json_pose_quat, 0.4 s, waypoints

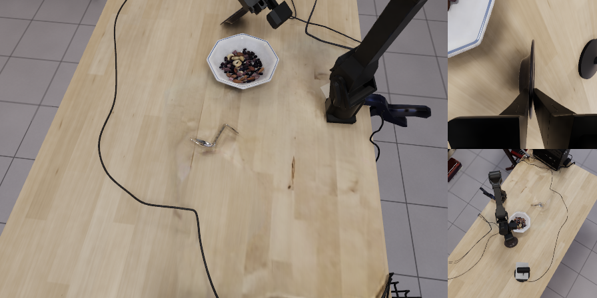R 236 -261 84, 42 -31 -85, 67 -54 52, 4. Camera 247 418 597, 3 -45 -89, -100 -7 0
{"arm": {"position": [0.236, -0.261, 0.084], "rotation": [0.238, 0.867, 0.419, 0.128], "gripper": 0.004}}

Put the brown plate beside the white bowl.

{"arm": {"position": [0.218, -0.246, 0.055], "rotation": [0.233, 0.872, 0.414, 0.123], "gripper": 0.003}}
